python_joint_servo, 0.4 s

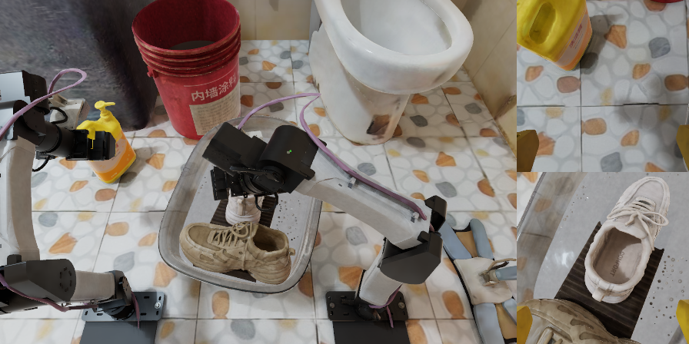R joints 66 95 112 -83 20 50, 192 -10 299, 47 22 -86, 23 -97 -12, 94. L joints 12 77 97 -82 5 10, 277 355 306, 48 1 -87, 1 -100 0, 94. Camera -159 -40 856, 56 1 -83, 0 -100 -1
right.servo_j([1.154, 1.652, 1.947, -1.444, 0.345, 0.877])
right.gripper.move(0.094)
left.servo_j([0.213, 1.340, 1.700, -1.434, 0.094, 0.183])
left.gripper.move(0.094)

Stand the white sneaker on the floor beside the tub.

right.servo_j([0.985, 1.965, 2.225, -1.571, 0.337, 1.199])
